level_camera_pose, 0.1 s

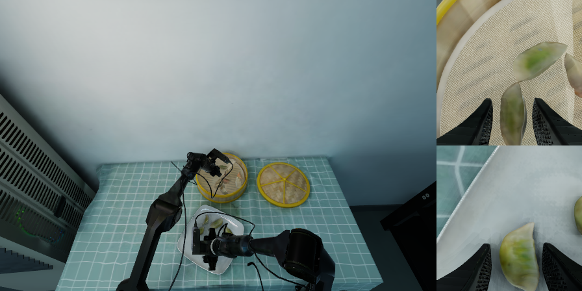R -79 921 247, -41 90 18, -1 -20 98, 42. L -48 904 630, 27 88 39, 74 7 -67, 33. Camera 950, -2 75 66, 100 3 0
R480730312459590518499480598042 L488726407527588539574507433033

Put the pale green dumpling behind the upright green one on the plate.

R480730312458589518500480598042 L488727408528588539574507433024
